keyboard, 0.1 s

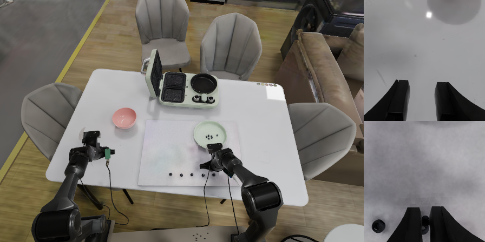R 186 988 395, -2 99 16, 99 0 10, 6. L -338 886 425, -4 88 47, 100 1 8, 24. Camera 1029, 2 83 56, 100 -3 0

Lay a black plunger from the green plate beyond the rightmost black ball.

R> f2 s1 x4 L> x1
